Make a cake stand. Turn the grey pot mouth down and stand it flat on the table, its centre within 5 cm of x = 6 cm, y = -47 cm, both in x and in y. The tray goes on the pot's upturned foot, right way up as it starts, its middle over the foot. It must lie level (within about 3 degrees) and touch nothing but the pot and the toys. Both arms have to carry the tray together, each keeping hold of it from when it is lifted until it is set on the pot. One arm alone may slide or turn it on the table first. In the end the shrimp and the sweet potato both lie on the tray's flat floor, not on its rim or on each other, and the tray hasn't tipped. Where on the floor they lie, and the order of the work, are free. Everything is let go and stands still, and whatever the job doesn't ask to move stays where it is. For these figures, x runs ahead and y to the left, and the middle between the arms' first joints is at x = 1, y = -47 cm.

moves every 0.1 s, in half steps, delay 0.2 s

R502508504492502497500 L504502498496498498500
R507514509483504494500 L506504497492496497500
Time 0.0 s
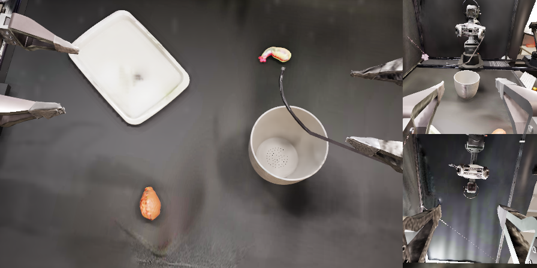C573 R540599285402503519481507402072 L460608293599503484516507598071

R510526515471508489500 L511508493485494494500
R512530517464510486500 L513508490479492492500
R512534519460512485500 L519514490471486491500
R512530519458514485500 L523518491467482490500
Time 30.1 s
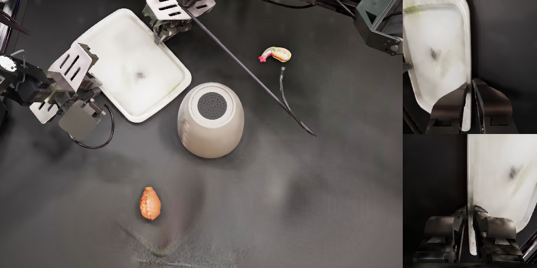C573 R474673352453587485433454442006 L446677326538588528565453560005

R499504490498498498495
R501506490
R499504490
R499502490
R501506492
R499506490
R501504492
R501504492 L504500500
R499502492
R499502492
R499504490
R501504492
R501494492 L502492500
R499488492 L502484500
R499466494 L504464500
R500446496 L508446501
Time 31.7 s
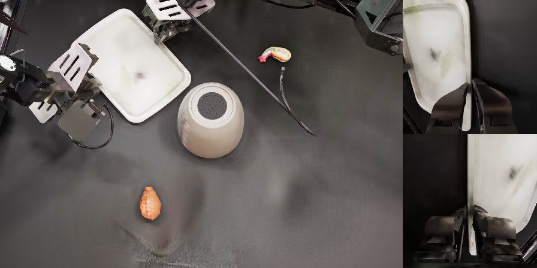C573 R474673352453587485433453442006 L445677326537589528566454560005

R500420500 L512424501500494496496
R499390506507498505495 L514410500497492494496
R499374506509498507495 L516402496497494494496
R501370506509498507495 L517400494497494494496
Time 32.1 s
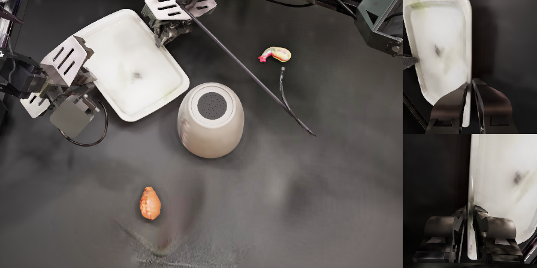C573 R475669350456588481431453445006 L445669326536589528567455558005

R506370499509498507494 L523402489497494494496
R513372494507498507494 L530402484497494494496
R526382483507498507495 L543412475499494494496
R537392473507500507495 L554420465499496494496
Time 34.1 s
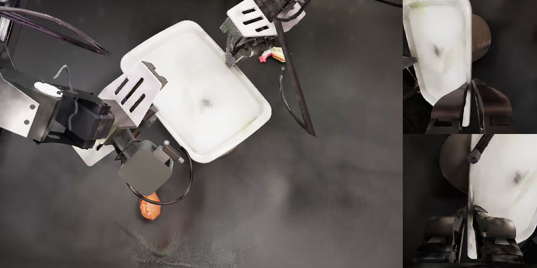C573 R508642323457589482431455443006 L478642299536589529566454559004

R511492489505498509495 L528514481
R505494493505498509495 L522514485
R500488496505498509495 L517504490
R496488500503500508495 L513502494
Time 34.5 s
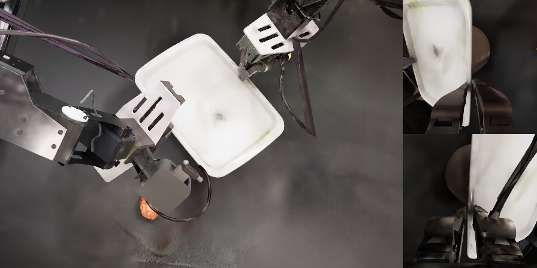C573 R513645319457589483431455443006 L482646295536589529566454559005

R494490501503500508495 L511504495
R496498500503500506495 L511506495
R496498500 L510504497
R496506500 L510506497
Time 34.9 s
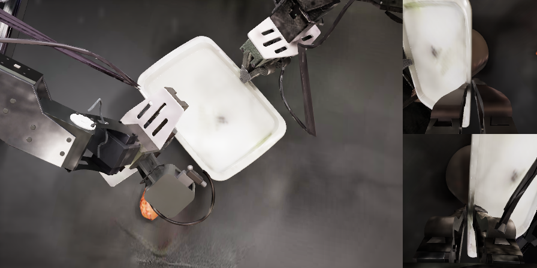C573 R513645319455588484432455442006 L483648294536589529566454560005

R496512498 L508510497
R496512498 L508510499
R498514498 L508506499
R498512498 L508508499
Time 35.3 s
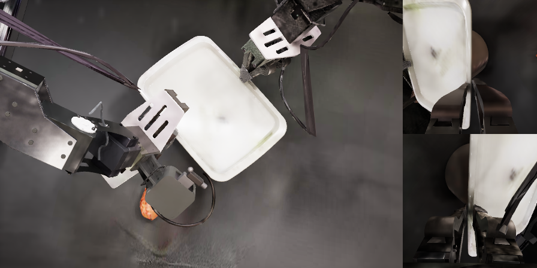C573 R513645319453587485433454442006 L483649294537588529565453560005

R496510498 L508508499
R498512498 L508508499
R498510498 L508508499
R498510498 L508508499
R498512498 L508508499
R498512498 L508508499
R498512498 L508508499
R498512496 L508508499
R498512498 L508508499
R498512498 L506508499
R498512496 L508508499
R498510498 L508508499
R498510496 L506508499
R498512498 L506508499
R498512498500498500527 L506508499498498498528
R498510496500498500527 L506508499498498498528
R498508500500500500519 L508500499498498498520
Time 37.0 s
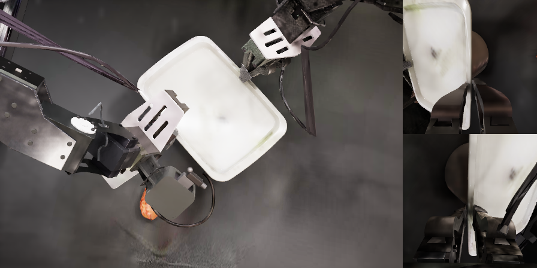C573 R513645319453587485433454442009 L483650294537588529565453560008

R497496512 L509490495
R500494516 L509488493
R500494514 L507490495
R499494512 L507490495
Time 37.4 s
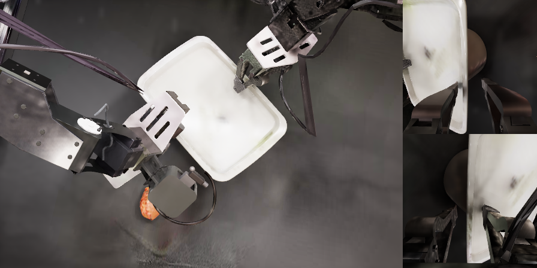C573 R512647317454587483434454441031 L483652294536589529565454561031

R507480511 L499478492
R515466510 L492464487
R520454512 L484454484
R520446514 L483448480
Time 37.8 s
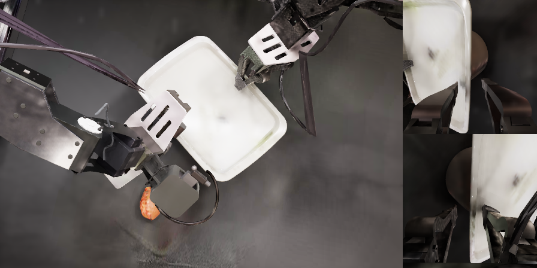C573 R514647318454587484433454442031 L484650294536589529564454562031

R526448519508494497500 L482452470501506510500
R535450526515488494500 L483456460502508520500
R549466540523480489505 L483476440504510530508
R557480552527478489505 L483500425504512536508
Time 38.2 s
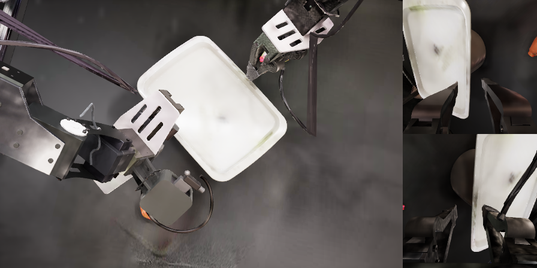C573 R518641320456589484434456439031 L481643291533590529566456561031

R541488541521484491500 L487510441503510528500
R541500543521484491509 L489516441503510528514
R546508549525480489509 L490524437504510534513
R537506540519484492505 L490520451503508528508
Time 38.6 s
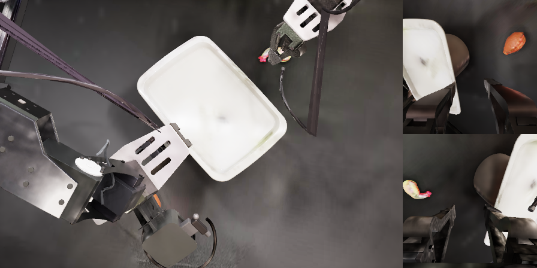C573 R526639326465593491439469427037 L479641280519594530576467557041

R541516541519484490506 L489526445504510530510
R541526539521482487506 L492530447504510530509
R536528534519486490500 L491528455503510526505
R530532529515488490500 L489528461503510524500
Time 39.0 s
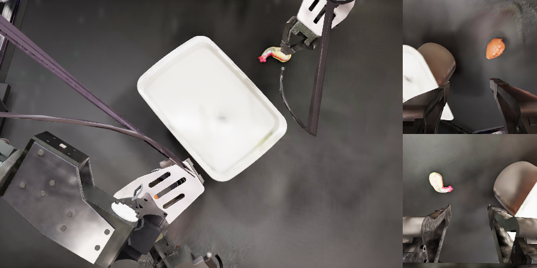C573 R532642333471596499447483417047 L478645272503595531582480553057

R525534523513488490500 L490526467503508522500
R520534520511490491500 L493524473502506520500
R518530518509492491500 L491520477500506516500
R516524512507494493500 L492514481499506512500
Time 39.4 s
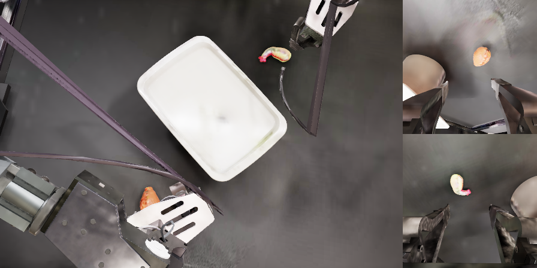C573 R537646337475597506454494411049 L477650266491594533586490550059

R513522509505496495500 L492510487499506510500
R509522505505496495500 L493510493501506510500
R507524505505496495500 L493512495501506510500
R504524503505496493500 L493510495499506510500
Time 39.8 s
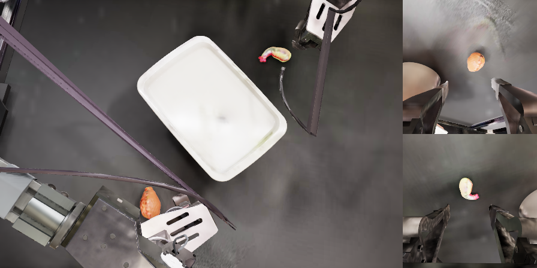C573 R538650339478597510458500409049 L476653264485593534587496549059

R504522503505494495500 L493510495499506510500
R502516500502496496500 L496504497499506506500
R502510496 L494500497498504504500
R500506496 L496496497
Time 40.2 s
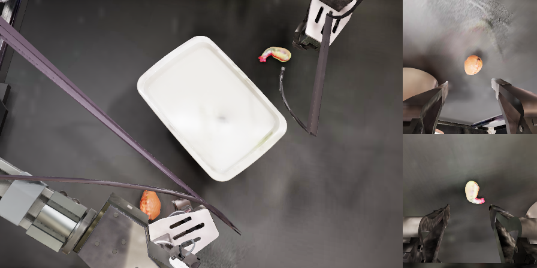C573 R539653341480597513460504408049 L476656263481592535588500547059

R500504496 L496496498
R499504494 L496496500
R499504494 L496494498
R499504494 L496496498
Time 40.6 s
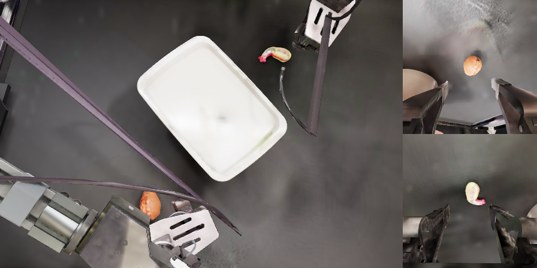C573 R539653341480597513460504408049 L476656263481592535588501547059

R499502494 L498494498
R500502496 L498494498
R502504498 L498496498
hold
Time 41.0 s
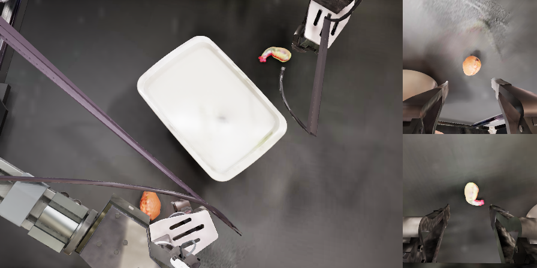C573 R539654340480597513461504408049 L475656263480592535589502546059

hold
hold
hold
L500496502
L500496502
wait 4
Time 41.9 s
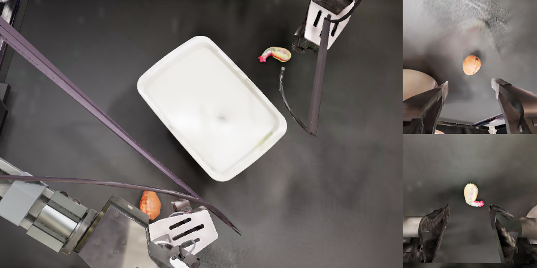C573 R539654340481597512461504408049 L475656263480592535589502546059

R494522503500498500500 L495522509
R491546505500496500500 L490544515
R485566506500492500500 L485562522
R483574508500492500500 L483568528
R483566506500494500500 L487564530
R485556506 L491556529
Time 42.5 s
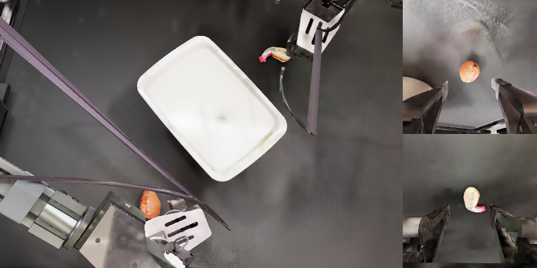C573 R538662341480597512463504407049 L473663265481592535590502544059

R487544506 L493544527
R490534501 L494536521
R494518501502498500495 L496524515502496502495
R496504502502498502495 L497516510502496502495
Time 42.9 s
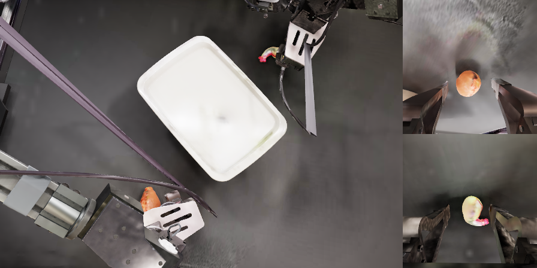C573 R535672342480597511464503407049 L471671269481592534590502544059

R498500500502498500493 L497514508504496502493
R500500500500498500493 L499514508504496502493
R500500500500498500493 L497514508502496502493
R498496500500498500493 L497514506502498504493
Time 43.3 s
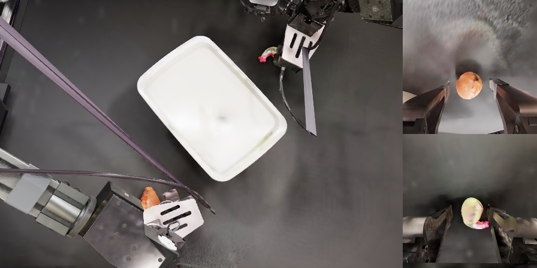C573 R535674342480597512464504407042 L471672269482592534590501544052

R500498500500498500493 L497512506502498502493
R500498500500498500493 L499510506502498502493
R500498502500500500493 L498504502500498502493
R500498502500500500493 L500502502500500502493
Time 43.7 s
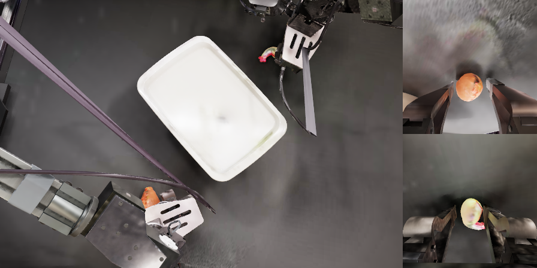C573 R535674342480597511465504406032 L471673270481592535589502545042

R500498502500500500493 L500500502500500500493
R498498502500500500493 L500500498500500500493
R498498502502500502493 L500500498500500500493
R498498502502500502495 L500500498500500500493
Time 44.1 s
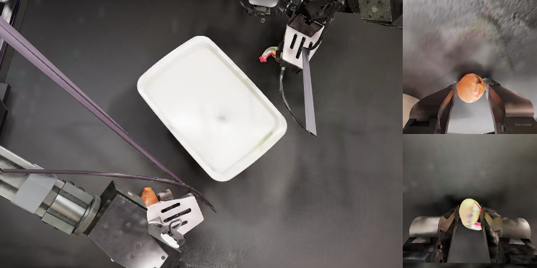C573 R535674342480597511465504406025 L471674270480592535589502546033

R500498502500500500506 L500500498500500500495
L500500498500500500495
R504482500 L503482494500500500506
R506466499 L503468490
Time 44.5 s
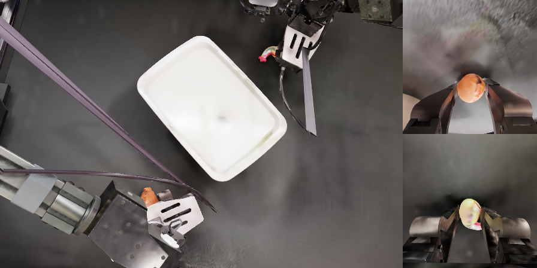C573 R535674342480597511465504406025 L471674270480592535589502546032

R508444499 L508448483
R508432503 L512436480
R506434503 L511432476
R504442503 L512434478495504495500
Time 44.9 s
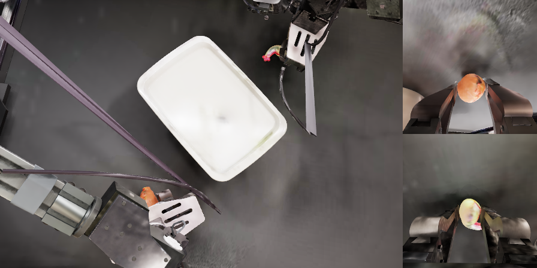C573 R536669341481598510467503406025 L471670270478591536588503547032

R505460505 L510452483495504495500
R501478506 L509466487495504495500
R499486508 L505476491
R499488508 L505480491
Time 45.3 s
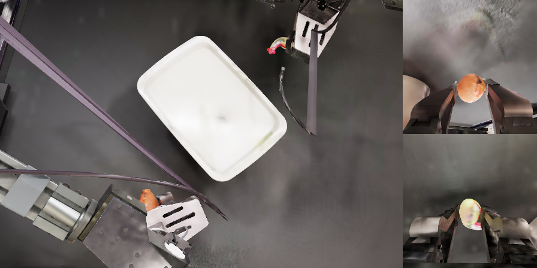C573 R537662340481598510467503406025 L472663268478591536588503547032

R499488508 L507478491498502496500
R499490508 L505482491
R501492506 L503486494
R500494504 L503490496
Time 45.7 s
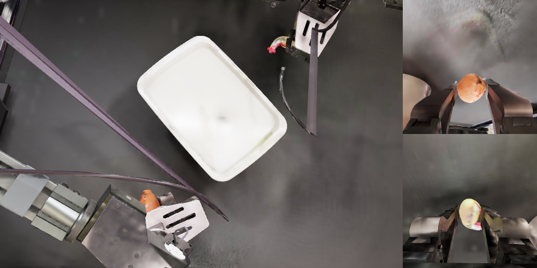C573 R537661340481598510467503406025 L472662268479591536588503547032

L504494498
hold
hold
hold
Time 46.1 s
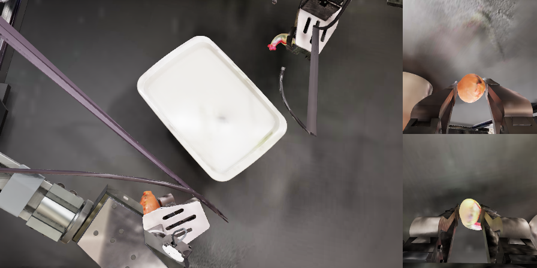C573 R537660341480597511466504406025 L473661267480591535589502546032

hold
R502476498500492500500 L502480502500508500500
R502452498500484500500 L506460501500516500500
R491418489500474502500 L520432512500528498500
R482398482500466500500 L533416524500534498500
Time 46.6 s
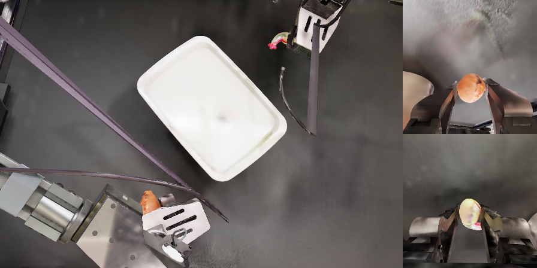C573 R537658341480597511468504405025 L473659267481591536590502543032

R454400465500460500500 L545414543500538498500
R429412448500458500500 L555418558500538498500
R416440438498460500500 L554436566502530498500
R418464439498464500500 L550450565502526498500
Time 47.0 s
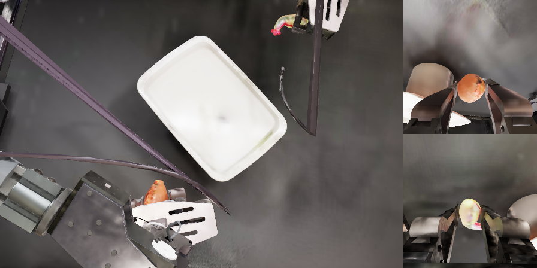C573 R533641338479597508486505401025 L479645271489592538598503520032

R425482445498468498500 L546460561502524498500
R449496462498478498500 L531474539500514498500
R449500462498478498500 L535482542500514498500
R440500457498476498500 L540484550500520498500
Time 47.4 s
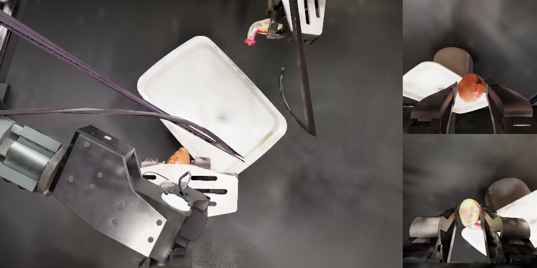C573 R521633329477597504505505400025 L487636282496592540600503503032

R427500448498470498500 L548480561500524498500
R444502456498476498500 L536484546502514498500
R446508456498478498500 L534498546502514498500
R438512457498474498500 L538512548500520498500
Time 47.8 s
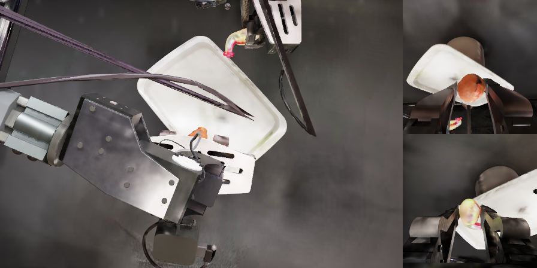C573 R512631323477597501518505402025 L493633290501592539599504489032

R434514452498472498500 L541518554500522498500
R451512460498478498500 L526516547500512500500
R473528473498482498500 L512526533500508502500
R486540486500484500500 L506534517500510502500
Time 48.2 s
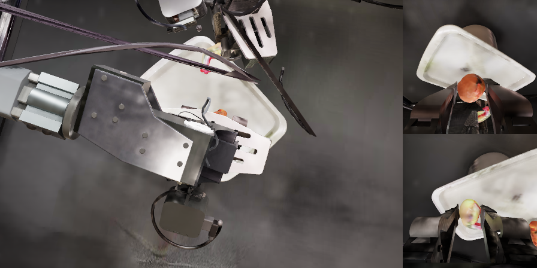C573 R503632317477597497530504405025 L500634297507592538597502477032

R488546487500484500500 L504538514500510502500
R492548487498486498500 L502534516502508502500
R496538484496490497500 L500524516
R500536484498494496500 L499522512
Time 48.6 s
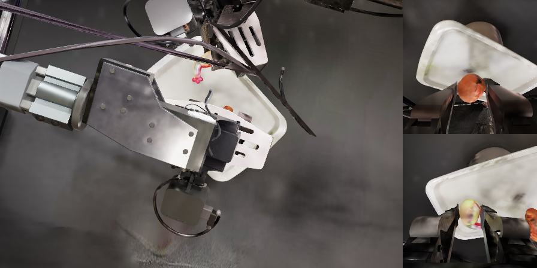C573 R500635316476597497538506408025 L502638299510592538596502470032

R500534486 L497522510
R501536488 L495526511
R500534486498496496500 L495526511
R500532486498496496500 L497528508
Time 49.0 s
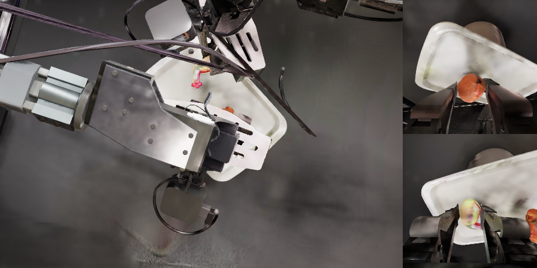C573 R500639316476597496539506408025 L503640300511592538595502468032

R502534486498496496500 L497530508
R500528486498496496500 L497526510
R500522484498496496500 L495524511
R500520484498496496500 L495522511
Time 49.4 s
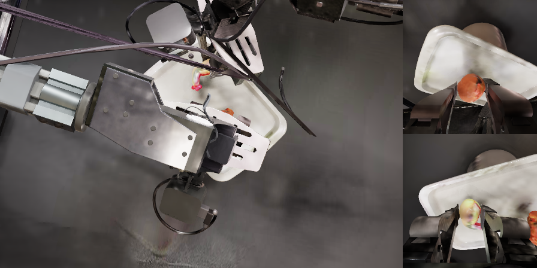C573 R500641316476597496539506408025 L503641300511592538595501468032

R500518484498496496500 L495522511
R502518486498496496500 L499518508
R502518486498496496500 L499514506
R500514486 L498508502
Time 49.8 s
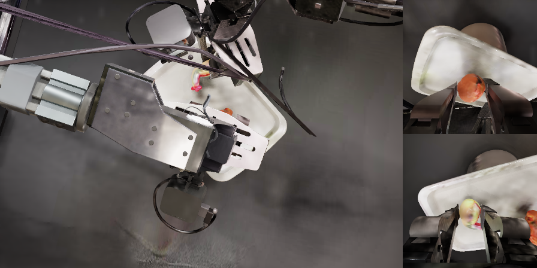C573 R500642316477597496539505408025 L502643300511592538595502469032

R499508492 L498506502
R500504498
hold
hold
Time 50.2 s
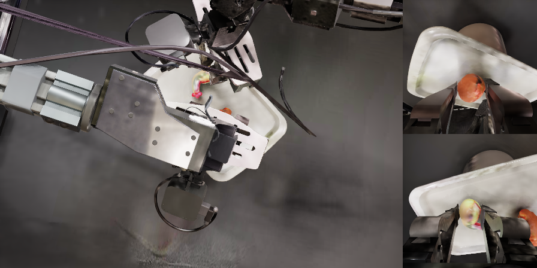C573 R500644314478597495541504409025 L502644301510592538595503469032

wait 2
R500500500500500500517 L500500500500500500518
R500500500500500500518 L500498500500500500518
R502498500500500500511 L500500498498500500512
R500498500
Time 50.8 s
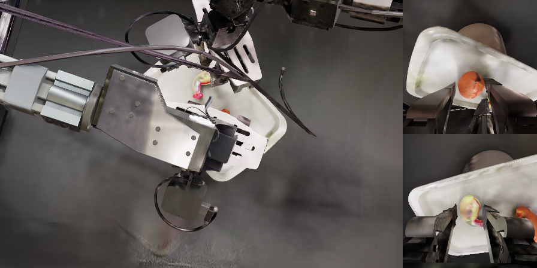C573 R500644314478597495541504409035 L502644301509592539595503469043

hold
hold
hold
R502484502 L499476494
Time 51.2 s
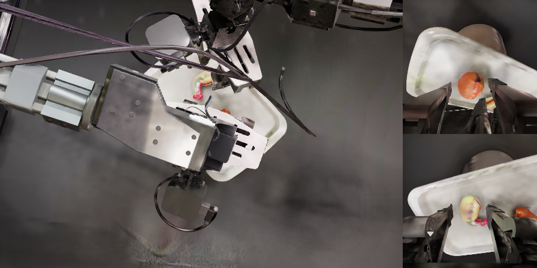C573 R500644314478597494541504409041 L502644301509592538595503470049

R504470503 L496456486
R507452507 L494436468
R505438511 L490424453
R506434513503502506500 L488430435
R506438513503502506500 L489442429500504496500
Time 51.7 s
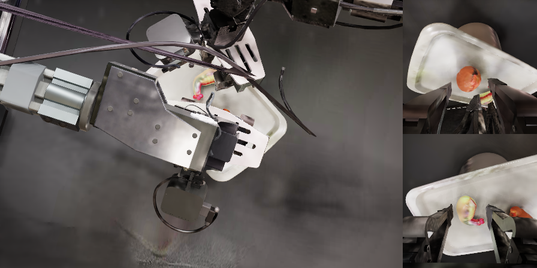C573 R501642313481598493542502409041 L501640300507592539596505471049

R506446515503502506500 L492454436
R506452513503502506500 L494464446
R503458510503502506500 L495476460
R503462512503502506500 L496486466
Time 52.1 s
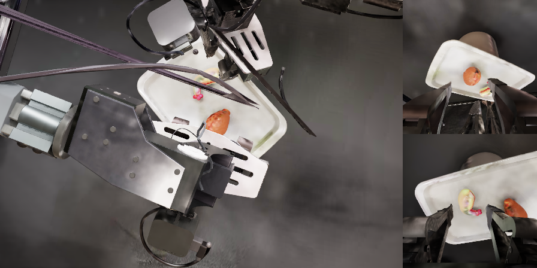C573 R503636314480598493542502409041 L499632289508592539595504470049

R501462510503502506500 L498490470
R501464512503502506500 L499490472
R501466512 L499490472
R501466510502502504500 L499492474
